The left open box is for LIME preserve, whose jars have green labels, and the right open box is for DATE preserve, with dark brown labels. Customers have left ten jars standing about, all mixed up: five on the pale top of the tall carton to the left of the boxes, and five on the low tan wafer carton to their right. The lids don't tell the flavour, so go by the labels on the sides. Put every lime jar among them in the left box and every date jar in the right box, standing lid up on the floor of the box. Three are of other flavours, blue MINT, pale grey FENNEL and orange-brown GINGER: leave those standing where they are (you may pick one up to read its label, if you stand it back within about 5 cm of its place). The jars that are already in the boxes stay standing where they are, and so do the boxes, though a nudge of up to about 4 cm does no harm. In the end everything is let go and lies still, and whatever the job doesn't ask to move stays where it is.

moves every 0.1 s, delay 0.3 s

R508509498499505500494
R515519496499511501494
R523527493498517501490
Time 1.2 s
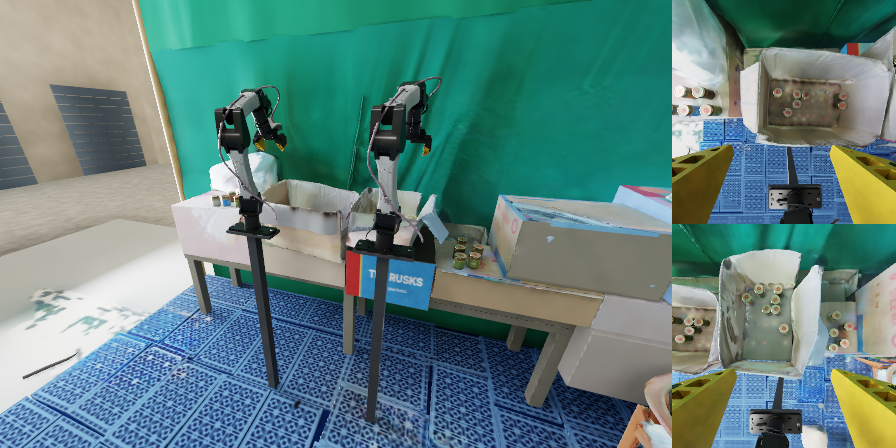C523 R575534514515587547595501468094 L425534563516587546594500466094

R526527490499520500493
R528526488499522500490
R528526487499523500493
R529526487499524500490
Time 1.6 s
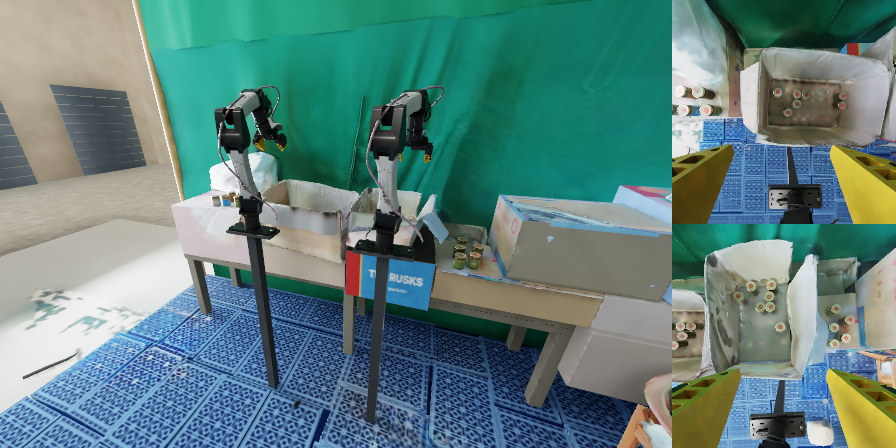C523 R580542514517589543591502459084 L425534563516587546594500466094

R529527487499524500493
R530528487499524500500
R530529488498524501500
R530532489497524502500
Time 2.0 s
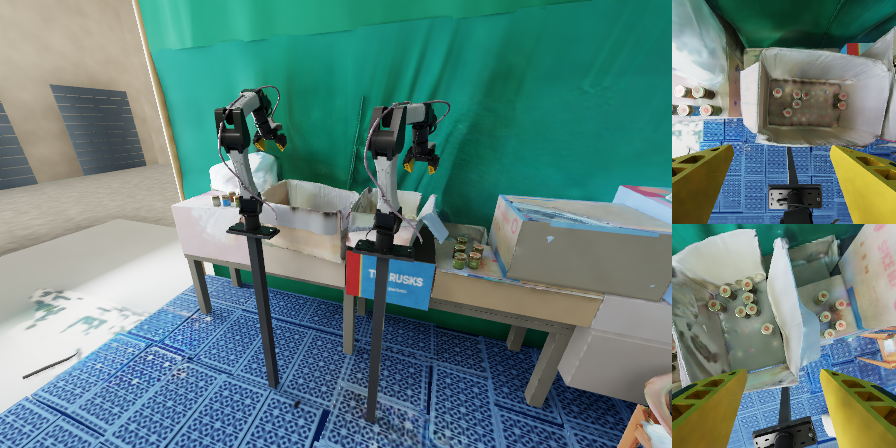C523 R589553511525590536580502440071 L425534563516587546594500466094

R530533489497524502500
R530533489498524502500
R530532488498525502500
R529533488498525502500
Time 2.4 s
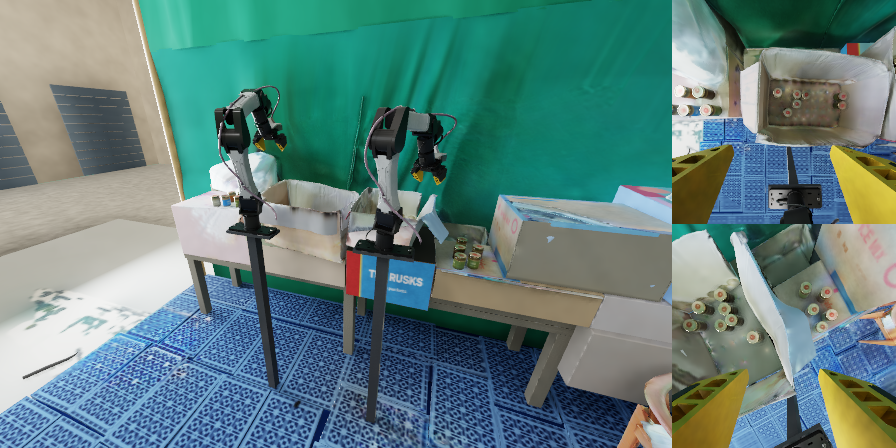C523 R598563509531591528565502424069 L425534563516587546594500466094

R529533488498525502500
R529533488498524502500
R529533488498524502500
R528534489498524502500
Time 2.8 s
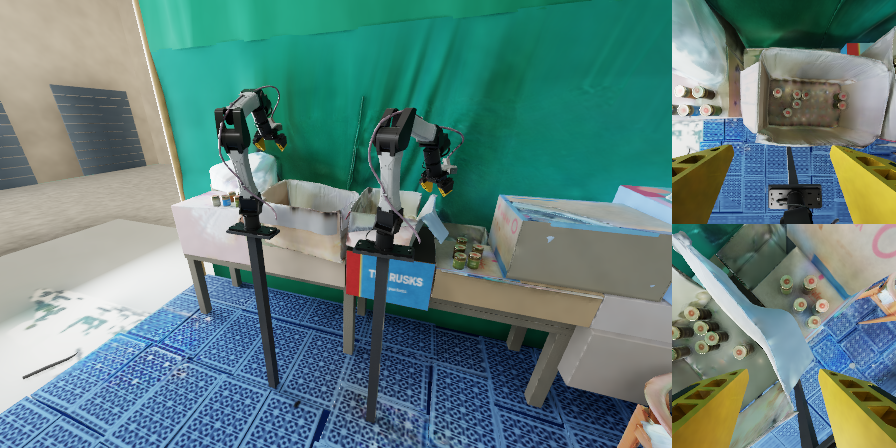C523 R607574506534592519545502411069 L425534563516587546594500466094

R528534489499524501500
R527535489499524501500
R526535488499523502500
R525536489498522502500
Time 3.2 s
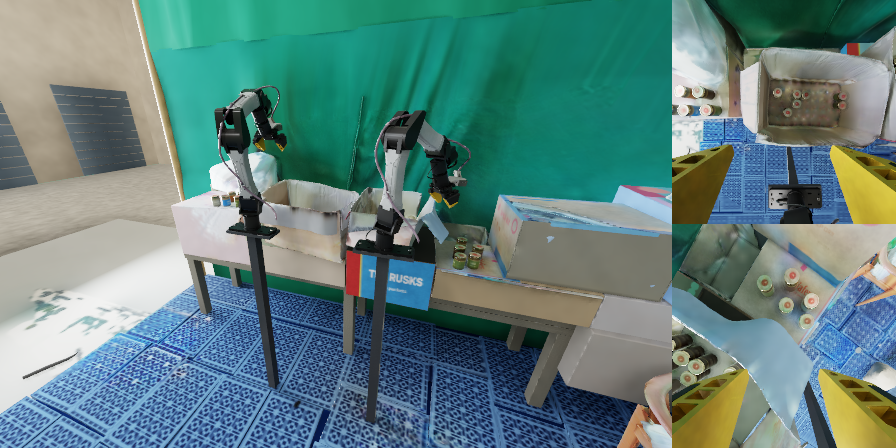C523 R616585504534594510524502403069 L425534563516587546594500466094

R527535490499521502500
R529531493500521500500
R534525494501520499500
R537523495501518499500
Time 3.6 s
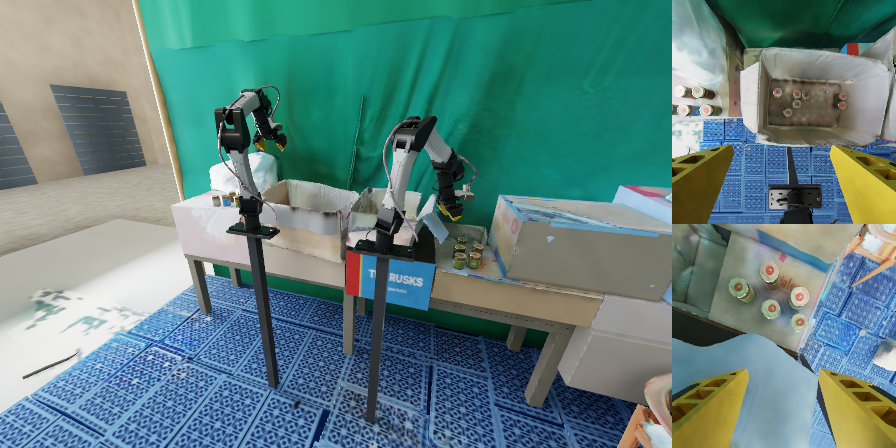C523 R623599501530595501503500400069 L425534563516587546594500466094

R538522494501517499500
R539523493501515500500
R540522492502514501500
R539521493502513501500
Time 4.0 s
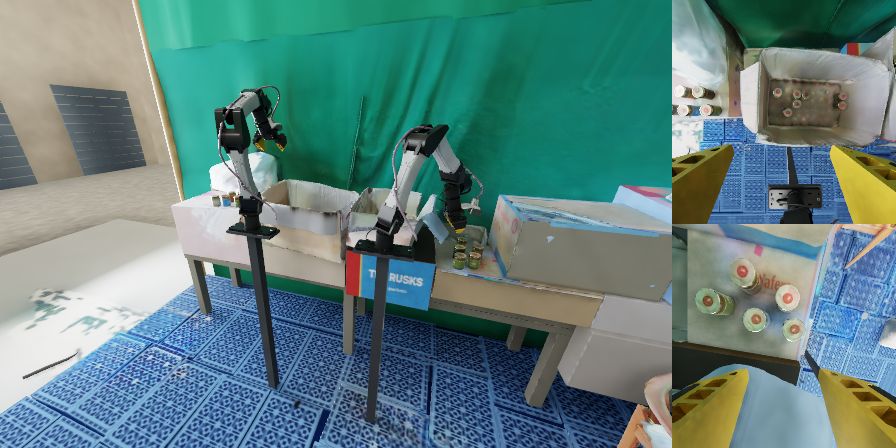C523 R630611498525597495485498401069 L425534563516587546594500466094

R528513496502509500500
R522511498503507501500
R521510500503506501500
R522511499503506501500
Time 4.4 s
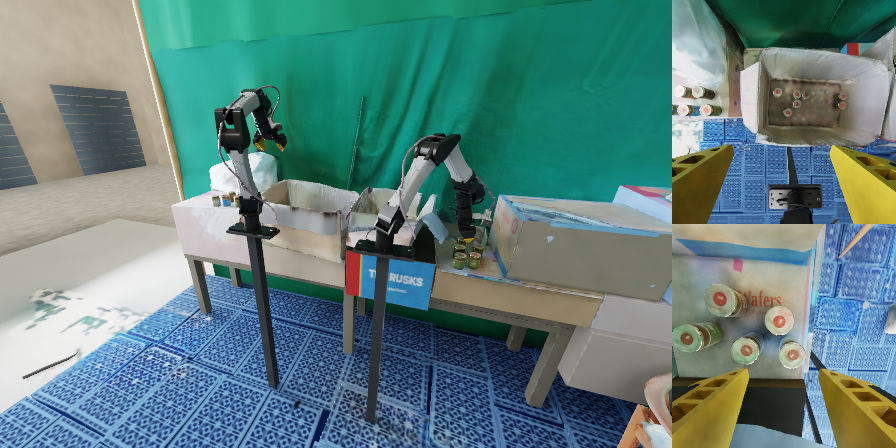C523 R641621495521597491471497404069 L425534563516587546594500466094

R518511498502506501500
R515509499502505501500
R515506500502504500500
R513503501502503500500
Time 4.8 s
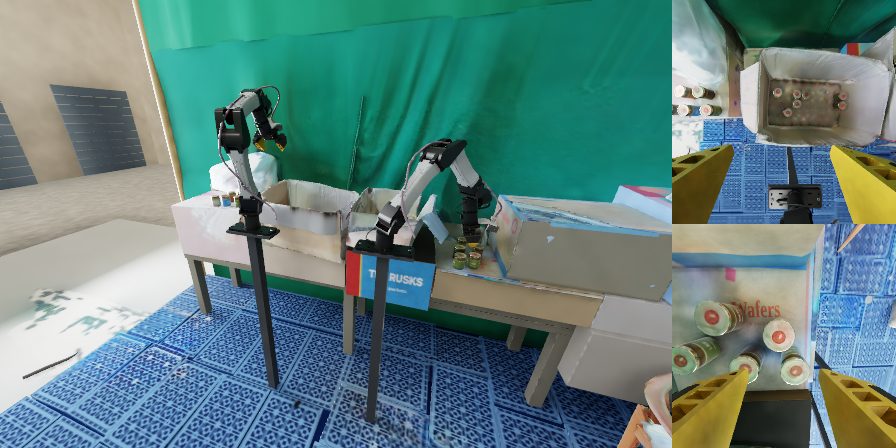C523 R646625494519598491466498406069 L425534563516587546594500466094

R511504501502503499500
R509505501502503499500
R509507501502502499500
R509507501
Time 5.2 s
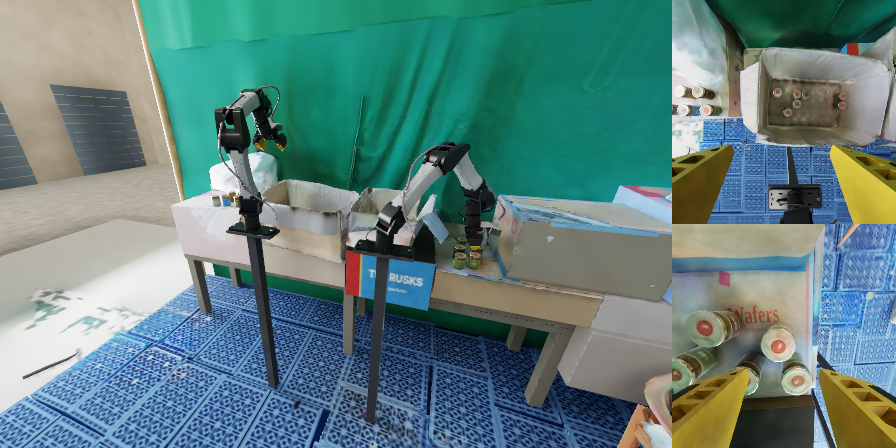C523 R648628493517598491464498407069 L425534563516587546594500466094

R509505501
R509502502
R509500502
R508500502
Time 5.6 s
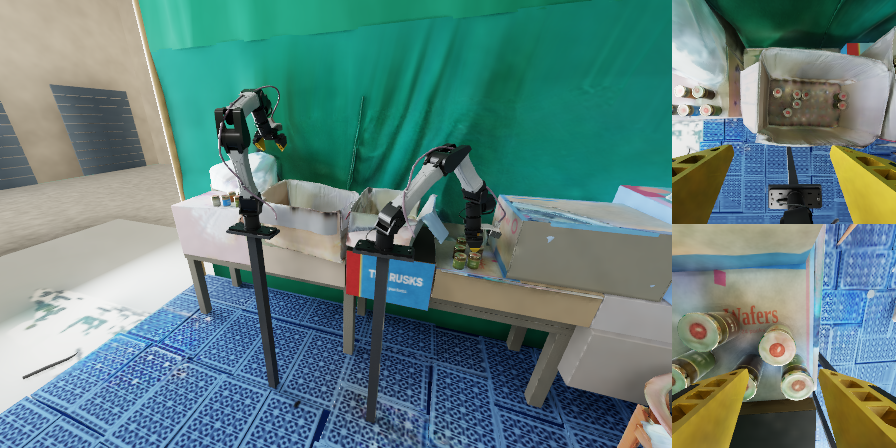C523 R649630493516598491463498407069 L425534563516587546594500466094

R509499502
R509499502
R507499502
R504500501
R502500501
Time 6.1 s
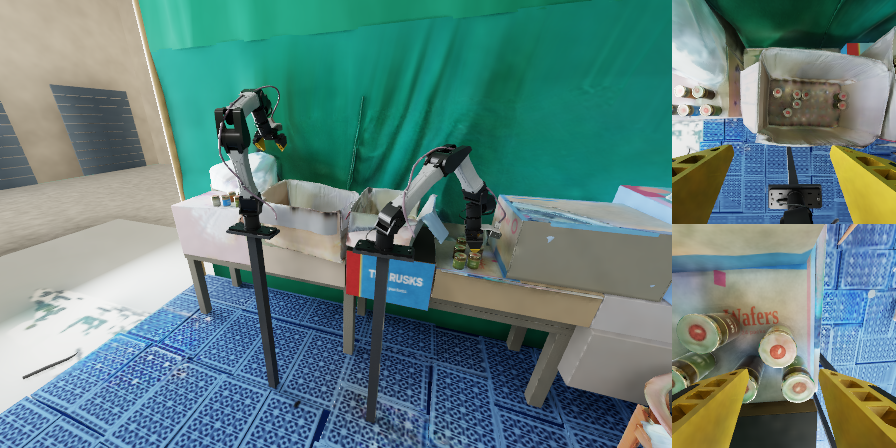C523 R649630493516598492463498407069 L425534563516587546594500466094

hold
hold
hold
hold
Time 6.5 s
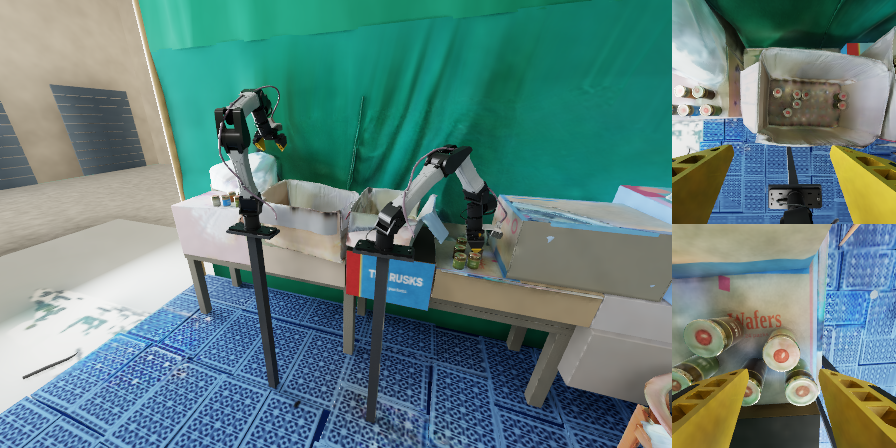C523 R651630493517598492462499407069 L425534563516587546594500466094

hold
R503514500
R507527501
R504535500
R498535499
R498521499
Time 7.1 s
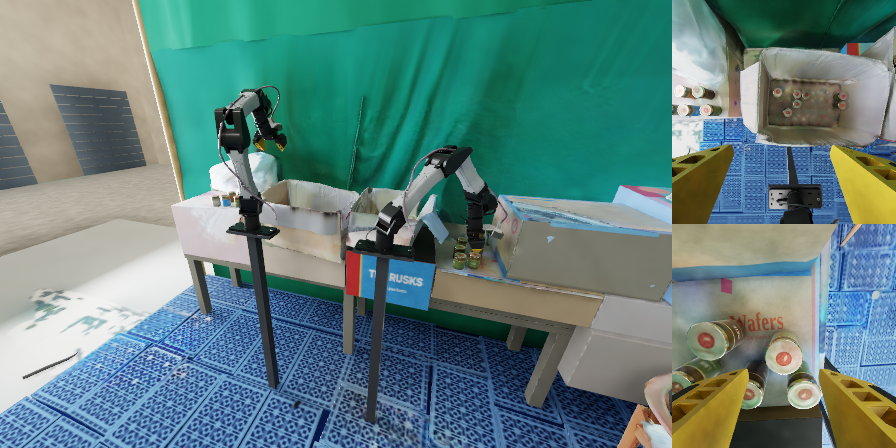C523 R652632494518598493462501408069 L425534563516587546594500466094

R499509500
hold
hold
hold
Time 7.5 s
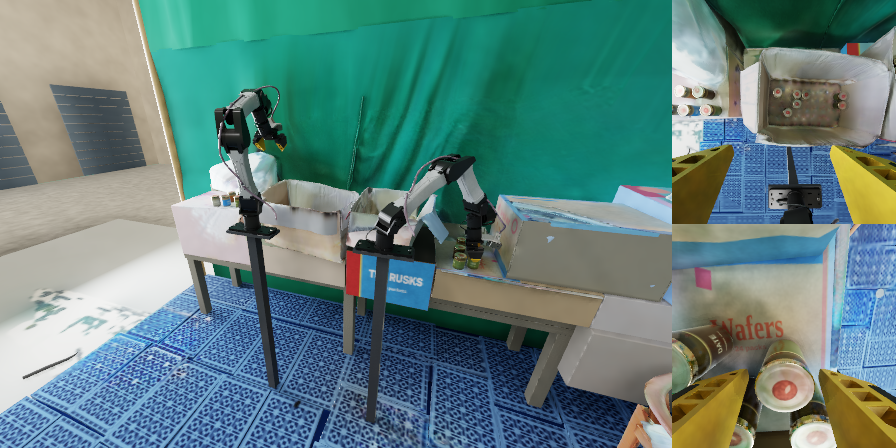C523 R652642493517598492461499408069 L425534563516587546594500466094

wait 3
R499500500500500500467
R499501500499500500467
R499500500500500501486
R499500500500500501490
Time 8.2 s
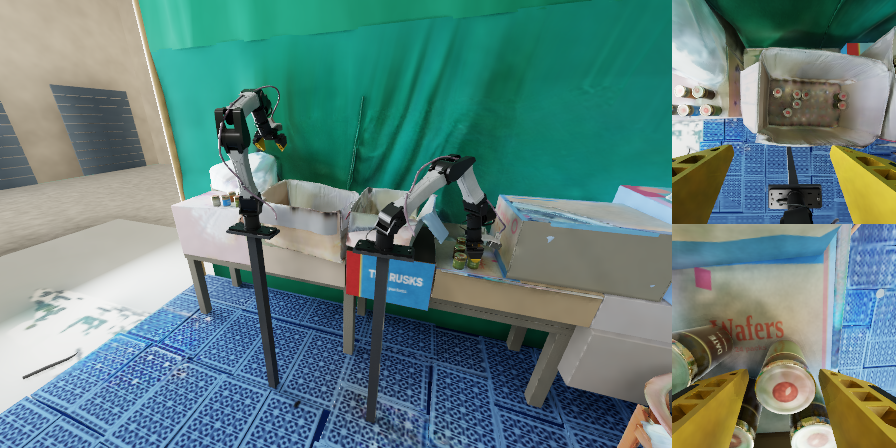C523 R653642493517598492461500408060 L425534563516587546594500466094

R499490500499500499490
R499481500498500497490
R498465500497499495490
R498450499496499493490
R497430504496497489490
R498416512497493486490
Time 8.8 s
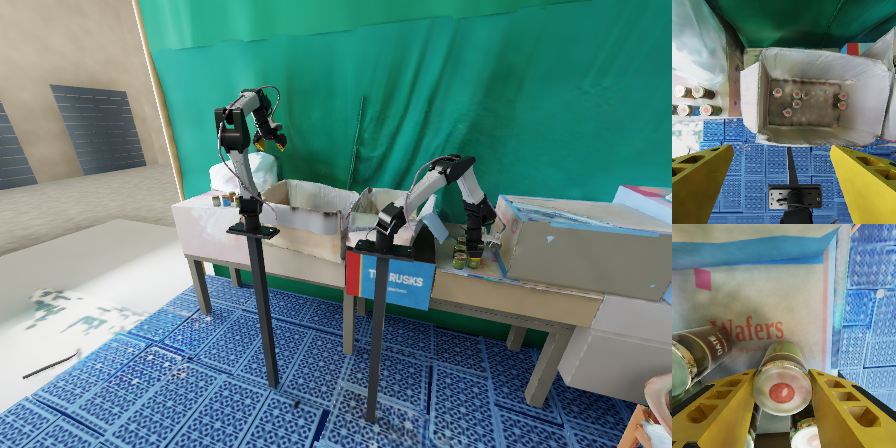C523 R652642493517598492461500408047 L425534563516587546594500466094

R490413518497489486490
R483418520497486486490
R475426520497483488490
R470431519496482489490
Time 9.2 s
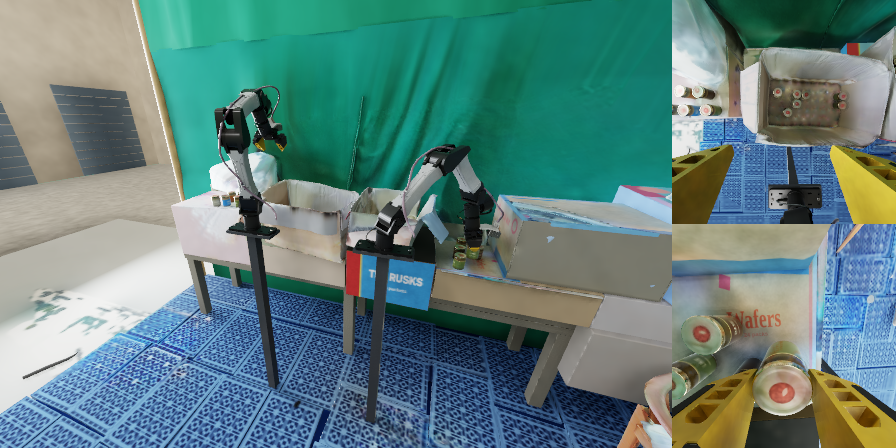C523 R649627494522597490465499406047 L425534563516587546594500466094

R468433519497480490490
R466433519497479490490
R464435519498478490490
R461437518499477491490
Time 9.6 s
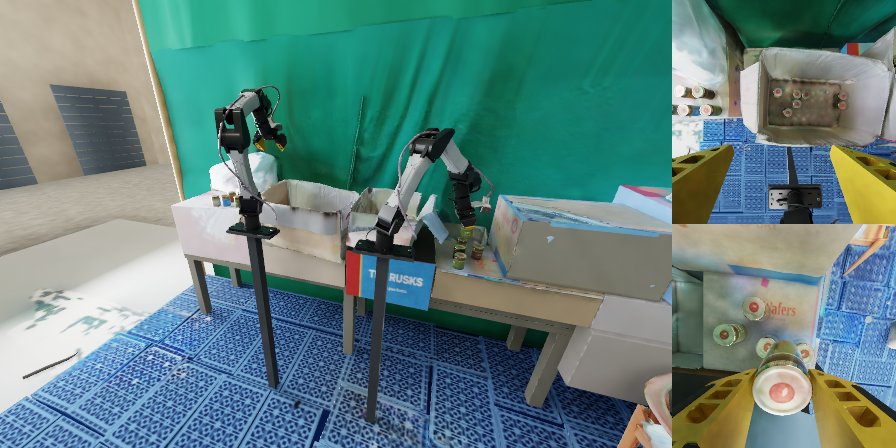C523 R641607503532595495482501402047 L425534563516587546594500466094

R473456510499484493490
R486473503499491495490
R495487497498496497490
R496492495498498498490
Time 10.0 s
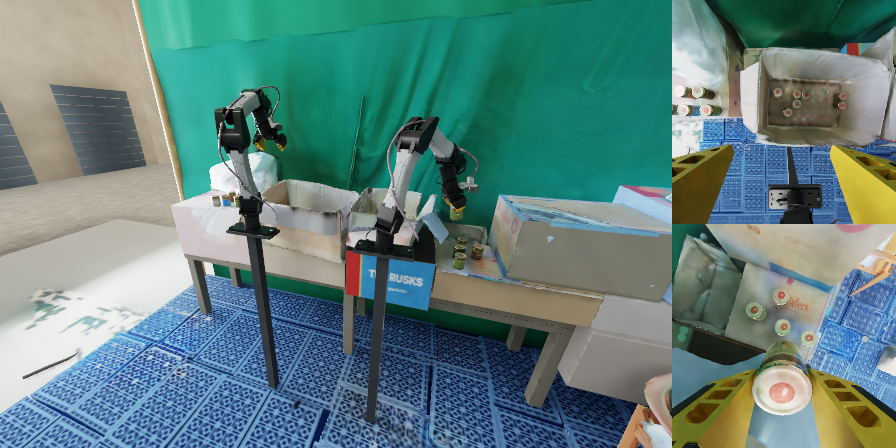C523 R630590510538592503504501400047 L425534563516587546594500466094

R497491496499499497490
R497491497499499497490
R497491497500499497490
R499490498500499497490
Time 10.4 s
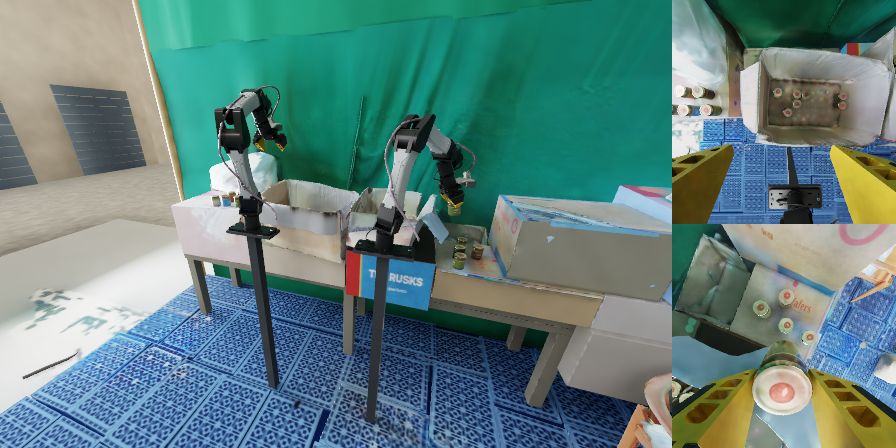C523 R628587511539592504509501400047 L425534563516587546594500466094

R499493499
R500497500
hold
hold
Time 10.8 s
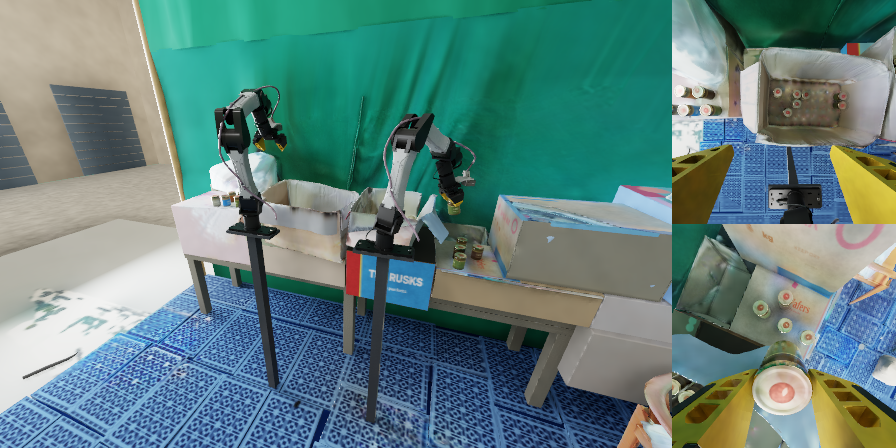C523 R628585510541591504510500401047 L425534563516587546594500466094

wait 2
R489491505500495500490 L492507507500497500492
R479482510500489500490 L484513514499494500492
R474477512500487500490 L481516516499493500500
R473474515502485499490 L480517518499492500492
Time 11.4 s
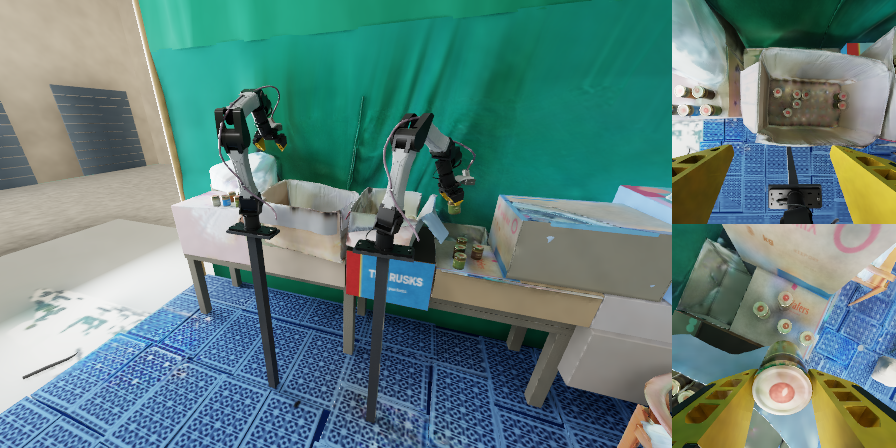C523 R627584510541591504511500401047 L425534564516587546594500466092

R471476516502484500490 L479519519499492500492
R466479518501482502490 L477520520498492500489
R464480520501481503490 L476521520498491500492
R463482522502481502490 L476521521498491500489
